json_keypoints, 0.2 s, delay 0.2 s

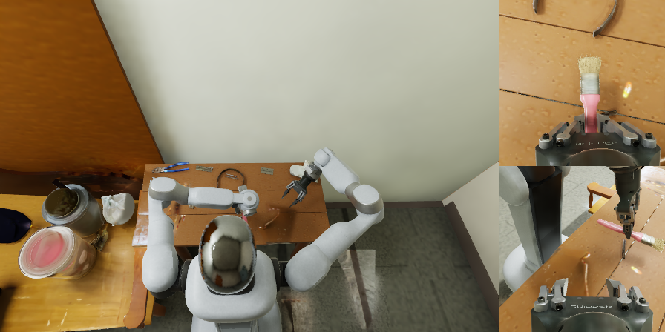R 411 -264 144, -41 57 -71, 81 58 -1, 56. L 400 -42 52, 26 6 -96, 21 -98 -1, 18. Camera -175 -31 1391, 54 -3 -84, -3 -100 2
{"right": {"points": [460.3, -332.8, 229.0, 379.6, -286.2, 144.3, 441.8, -241.9, 143.8]}, "left": {"points": [368.7, -49.9, 167.8, 403.8, -61.0, 52.0, 395.7, -23.8, 52.2]}}

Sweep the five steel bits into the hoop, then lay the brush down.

{"right": {"points": [460.3, -332.9, 228.8, 379.6, -286.3, 144.2, 441.8, -242.1, 143.6]}, "left": {"points": [289.1, -113.5, 167.9, 316.8, -111.0, 50.7, 308.1, -93.0, 50.7]}}
